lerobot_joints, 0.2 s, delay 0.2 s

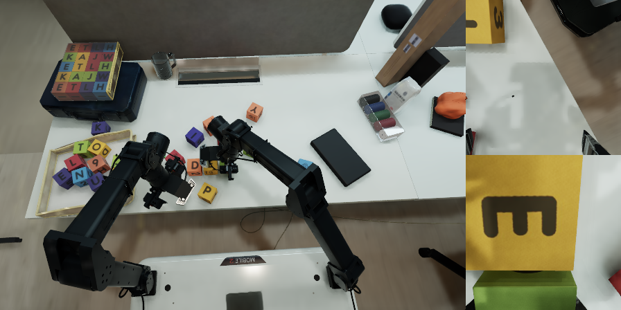R joints 39 142 128 -69 -5 -50, 378 43 35, 0 17 -99, 100 1 0, 43. L joints -14 92 71 -71 9 107, 264 217 110, -8 -15 -99, -87 49 0, 76. Camera 32 31 886, 41 -1 -91, -4 -100 0
{"right_j1.pos": 39.3, "right_j2.pos": 141.5, "right_j3.pos": 128.3, "right_j4.pos": -68.7, "right_j5.pos": -5.0, "right_j6.pos": -50.2, "right_grip.pos": 49, "left_j1.pos": -14.2, "left_j2.pos": 91.7, "left_j3.pos": 71.5, "left_j4.pos": -70.9, "left_j5.pos": 8.6, "left_j6.pos": 106.7, "left_grip.pos": 86}

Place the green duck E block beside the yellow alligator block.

{"right_j1.pos": 39.3, "right_j2.pos": 141.2, "right_j3.pos": 127.9, "right_j4.pos": -68.6, "right_j5.pos": -5.2, "right_j6.pos": -50.1, "right_grip.pos": 76, "left_j1.pos": -14.2, "left_j2.pos": 91.7, "left_j3.pos": 71.5, "left_j4.pos": -70.9, "left_j5.pos": 8.6, "left_j6.pos": 106.7, "left_grip.pos": 87}
